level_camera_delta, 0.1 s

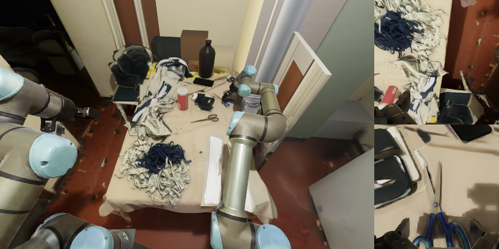R 305 859 1004, -28 92 28, 72 0 70, 87. L -377 463 420, 0 87 50, -100 0 1, 88. Camera 907, 0 77 64, 100 0 0

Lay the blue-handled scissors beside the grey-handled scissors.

R498502501500500500500
